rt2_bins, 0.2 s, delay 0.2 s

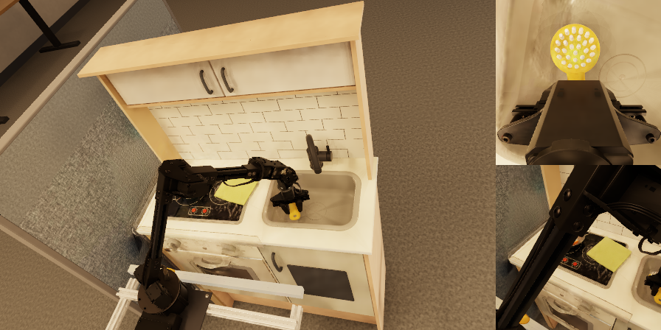R 311 -217 -25, -1 1 -100, 30 -95 -1, 26. Camera -202 -499 766, 59 41 -70, 26 -91 -31

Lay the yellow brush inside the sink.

0 128 128 122 128 128 128 255
